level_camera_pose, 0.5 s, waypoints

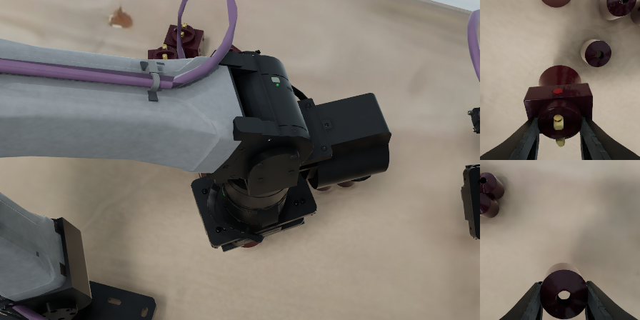R 254 590 270, -4 89 46, 99 -1 12, 28. L 12 609 248, -2 99 13, 94 -3 34, 29. Camera 711, 0 89 46, 100 0 0
R564647318496589546599499512028 L503652312498599513594497534029

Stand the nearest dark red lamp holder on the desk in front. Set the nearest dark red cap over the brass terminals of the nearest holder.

R562646317481588545592499540000 L513658307499600504586499551000
